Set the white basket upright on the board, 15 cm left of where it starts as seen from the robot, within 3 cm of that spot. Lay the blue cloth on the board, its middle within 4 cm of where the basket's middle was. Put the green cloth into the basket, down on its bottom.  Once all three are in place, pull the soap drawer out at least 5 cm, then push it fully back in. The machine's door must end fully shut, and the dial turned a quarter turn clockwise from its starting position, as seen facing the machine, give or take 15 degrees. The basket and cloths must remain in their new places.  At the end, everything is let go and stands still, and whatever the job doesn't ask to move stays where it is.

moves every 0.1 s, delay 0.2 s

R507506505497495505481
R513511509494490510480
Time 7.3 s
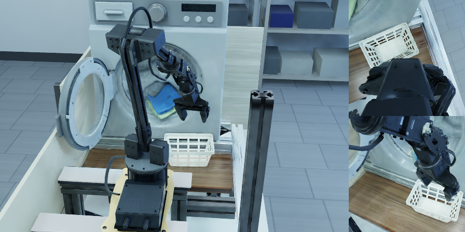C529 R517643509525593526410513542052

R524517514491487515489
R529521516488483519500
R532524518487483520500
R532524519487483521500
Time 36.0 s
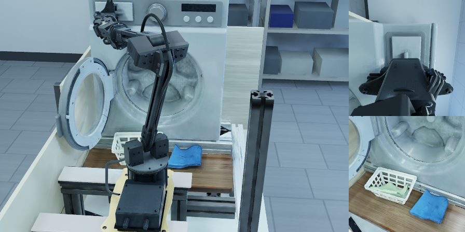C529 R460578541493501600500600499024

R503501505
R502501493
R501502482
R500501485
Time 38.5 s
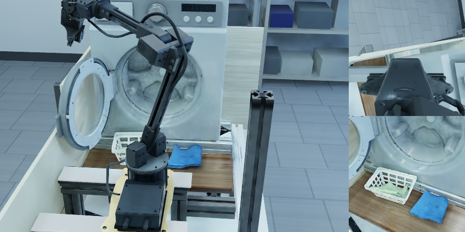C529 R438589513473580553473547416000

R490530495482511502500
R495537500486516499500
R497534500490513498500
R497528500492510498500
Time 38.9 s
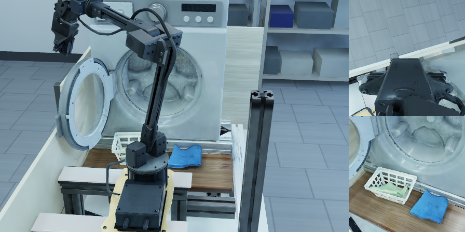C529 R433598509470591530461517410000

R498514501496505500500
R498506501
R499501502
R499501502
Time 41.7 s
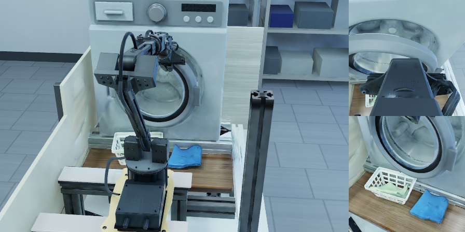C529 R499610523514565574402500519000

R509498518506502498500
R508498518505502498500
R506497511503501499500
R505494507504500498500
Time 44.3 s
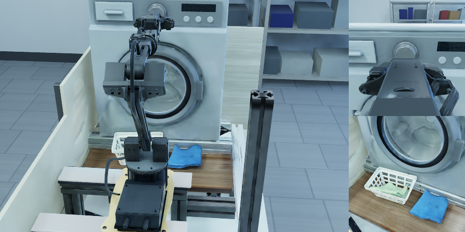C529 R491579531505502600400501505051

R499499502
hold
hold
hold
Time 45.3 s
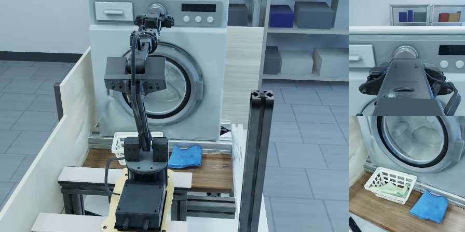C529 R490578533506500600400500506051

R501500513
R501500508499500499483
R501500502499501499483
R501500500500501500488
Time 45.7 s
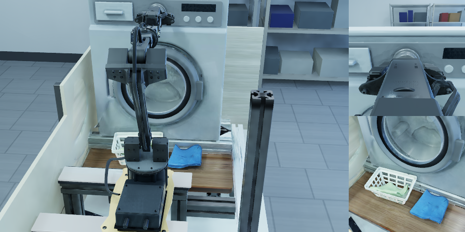C529 R490578538505500600400500505049

R501500500500500501488
R501500500500500500488
hold
hold
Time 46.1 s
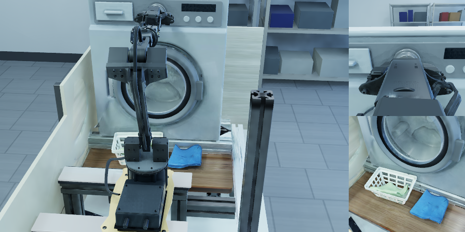C529 R490578538505500600400500505047

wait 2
R500500500500500509490
R500500500501500519490
R500500500501500528490
R500501500501500534490
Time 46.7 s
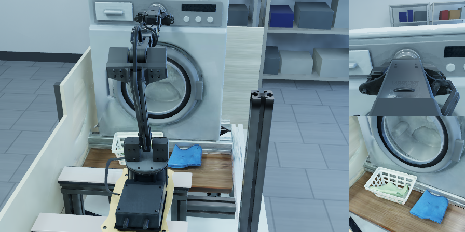C529 R490578538505500600401491505047

R500500500502500536490
R501500500502500539490
R500502501501500539490
R500503502501500536490
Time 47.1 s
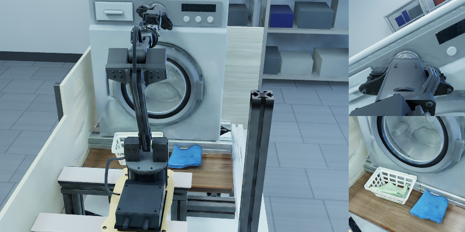C529 R491577538506499600416445505045

R500503502501499537490
R500503502501500537490
R500502502501500531490
R500502502501500530490
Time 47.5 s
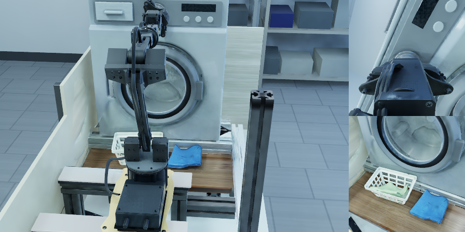C529 R491578537506500600459409503045

R500502502501500521490
R500502502500499514490
R500501502500499507490
R500501502
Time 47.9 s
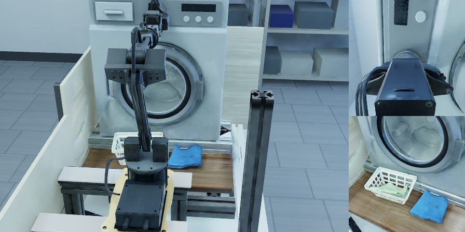C529 R491578537506500600496400501045

R500501502
R499501502
R499501502
R500501502
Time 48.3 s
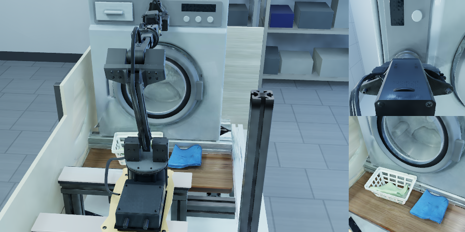C529 R491578537506500600499400500045

R500501502
R500501502
R500501502
R500501502
R500501502
R499502502
R499501502
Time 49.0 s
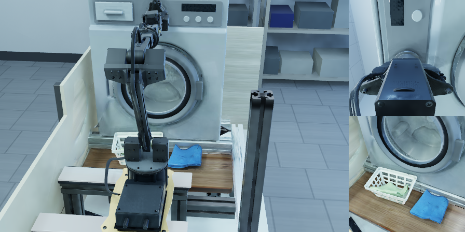C529 R491578537506500600499400500045

R500502502500500501514
R500501502500500501509
R500502502500500501506
R500503502
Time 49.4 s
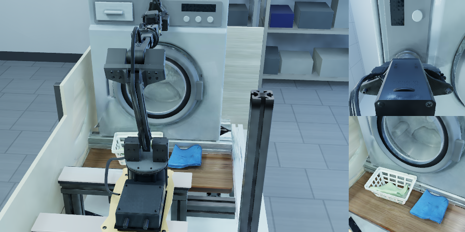C529 R491578537506500600499400500048

R500503502
R500504502
R499504490
R498504478
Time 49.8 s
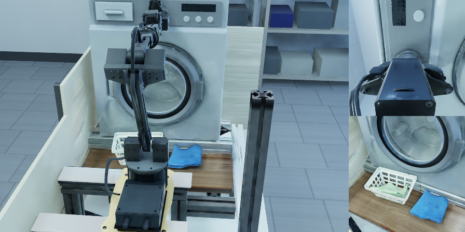C529 R491577537506499600500400499051

R497512472
R496518470
R497521477
R497518483
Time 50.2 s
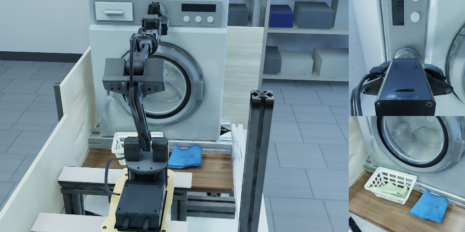C529 R491580531506499600500400499051

R498509491
R498504496
R499501497
R499501497
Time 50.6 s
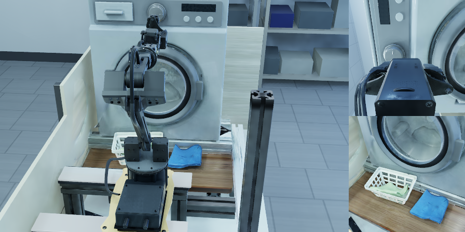C529 R490585526506500600500400500051

R499502498
R499502498
R499501498
hold
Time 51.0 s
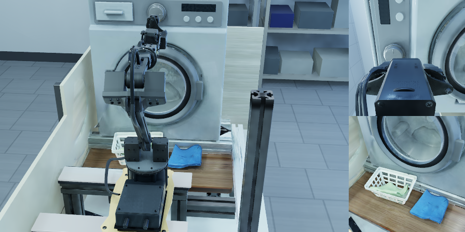C529 R490585525506500600500400500051

hold
hold
hold
hold
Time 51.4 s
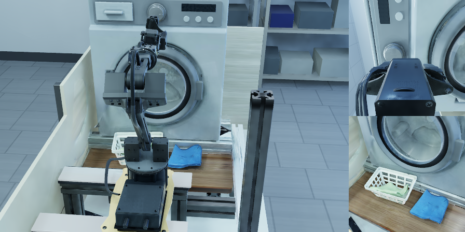C529 R490585525506500600500400500051

hold
hold
hold
hold
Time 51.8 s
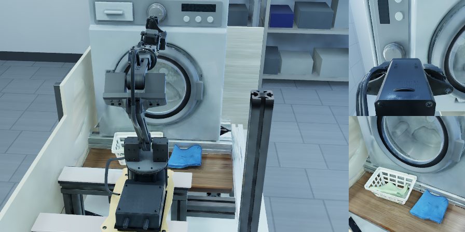C529 R490585525506500600500400500051

hold
hold
hold
hold
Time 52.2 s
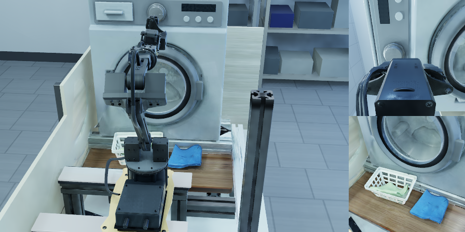C529 R490585525506500600500400500051

hold
hold
hold
hold
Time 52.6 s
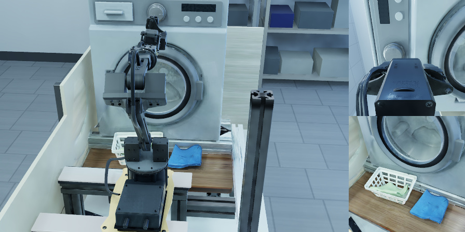C529 R490585525506500600500400500051

done
